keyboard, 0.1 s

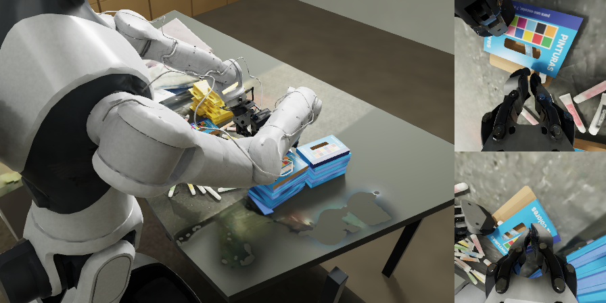R 175 816 926, -9 92 37, 92 23 -33, 0. L 96 823 968, 44 85 -29, -81 23 -54, 0. Camera 844, 0 67 74, 100 0 0

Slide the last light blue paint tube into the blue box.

L> a1 r7 w1 z12
